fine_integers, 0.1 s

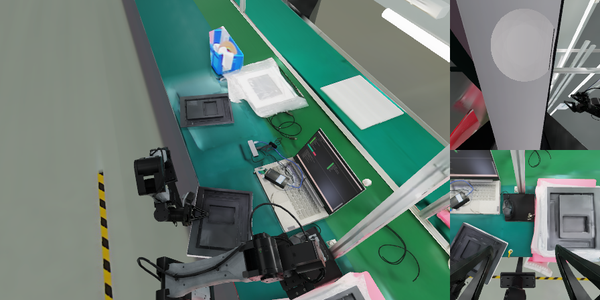R 277 -352 314, 47 2 -88, 2 -100 -1, 98. L 109 -12 22, 94 -34 -6, 6 -2 100, 23. Camera 48 -444 1075, 20 56 -81, 94 -34 -1
27666,-35203,31399,-30369,-239,-7518,9820,10859,-1228,2244,14077,9870,9240,2251

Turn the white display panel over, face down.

27666,-35197,31405,-30366,-235,-7520,9820,11074,260,1852,14012,9943,9714,0
